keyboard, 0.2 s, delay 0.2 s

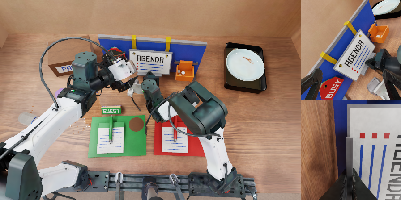R 1 734 497, -8 25 96, 3 -97 26, 7. L -75 565 422, 63 35 70, 47 54 -69, 94. Camera 799, 1 89 45, 100 -1 0

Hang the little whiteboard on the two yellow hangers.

R> x7 L> a3 f2 q1
